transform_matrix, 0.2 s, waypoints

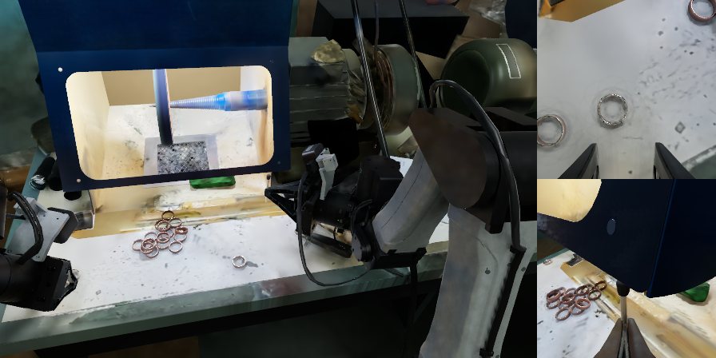R 377 -119 98, 54 83 -13, 81 -56 -20, 2. L 276 223 41, 47 -19 -86, -34 -94 2, 35. Camera -78 -2 564, 72 -17 -68, -16 -98 7
right matrix: 0.236 0.808 0.541 0.377 -0.005 -0.555 0.832 -0.119 0.972 -0.198 -0.127 0.098; gripper: 0.002
left matrix: 0.813 -0.338 0.475 0.276 -0.279 -0.941 -0.192 0.223 0.512 0.023 -0.859 0.041; gripper: 0.035

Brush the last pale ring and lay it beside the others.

right matrix: 0.247 0.806 0.538 0.377 -0.005 -0.555 0.832 -0.119 0.969 -0.209 -0.133 0.094; gripper: 0.000
left matrix: 0.790 -0.346 0.507 0.286 -0.286 -0.938 -0.195 0.211 0.543 0.009 -0.840 0.071
